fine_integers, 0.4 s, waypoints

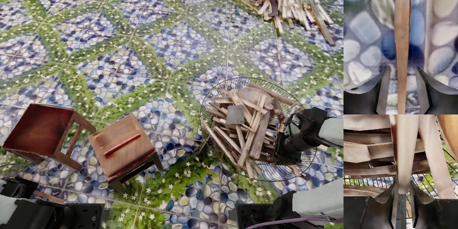R 192 -409 306, 7 -3 -100, -39 -92 0, 18. L 97 668 30, 9 37 -92, 97 -26 -1, 40. Camera 23 4 986, 47 -1 -88, 0 -100 2
19195,-40938,30611,30656,-6214,1136,1802,9669,66756,2986,-22721,-17389,-4450,4005

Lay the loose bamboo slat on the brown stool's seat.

19193,-40937,30609,30656,-6215,1135,0,9134,64883,-123,-23016,-17480,-4213,3888
